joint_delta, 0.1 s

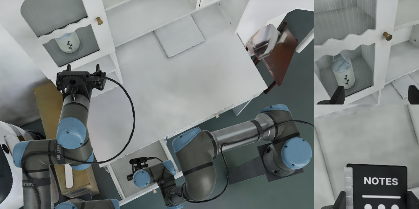R joints 5 -159 -95 -16 81 99, 130 151 -16, 18 -1 -98, -8 -100 0, 81. L joints -101 -63 -109 -42 88 2, 436 227 849, 82 -21 -53, -26 -97 0, 88. Camera -47 116 2037, 24 -7 -97, -27 -96 0

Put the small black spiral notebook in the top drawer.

R487362598540500487485 L500500500500500500499
